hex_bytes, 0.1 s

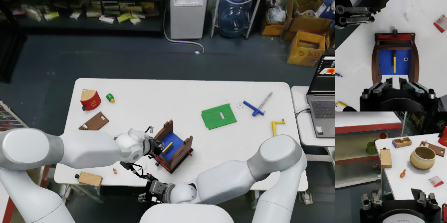R -152 1188 270, -65 70 31, 33 -10 94, 69. L -44 1123 425, 34 87 36, -74 1 68, 15. Camera 1338, -2 89 46, 100 2 0

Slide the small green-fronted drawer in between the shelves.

83D7EE8958248427F73C7800800800800800800D70
